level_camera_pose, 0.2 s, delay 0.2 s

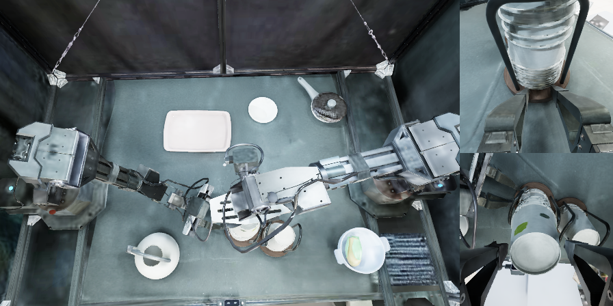R 46 610 69, 2 100 -2, 99 -2 11, 61. L -3 814 79, 85 39 -34, -37 1 -93, 26. Camera 838, 1 94 34, 100 -1 0
R511653267502600498599498511061 L499703270585539466463501407026

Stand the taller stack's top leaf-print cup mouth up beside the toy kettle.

R511652267501600498599499511044 L498706270584541466463500407026
